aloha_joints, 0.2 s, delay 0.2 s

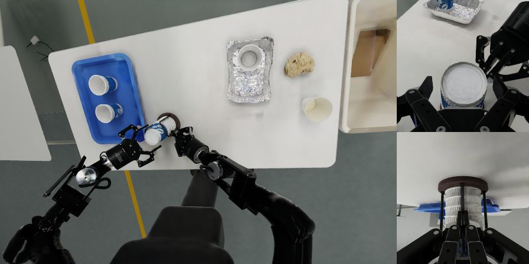R joints 38 1 -8 61 56 2 4, 275 104 71, 27 77 -57, -94 34 0, 6. L joints -16 45 -33 -100 -38 11 20, 293 149 153, 35 -71 -62, -89 -45 0, 85. Camera 502 -159 753, -30 22 -93, -6 -97 -22
[-0.278, 0.781, -0.570, -1.737, -0.670, 0.190, 0.352, 0.96, 0.668, 0.021, -0.141, 1.060, 0.974, 0.038, 0.078, 0.06]

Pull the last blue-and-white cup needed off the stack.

[-0.280, 0.778, -0.568, -1.736, -0.667, 0.191, 0.351, 0.95, 0.668, 0.021, -0.141, 1.060, 0.973, 0.038, 0.077, 0.00]
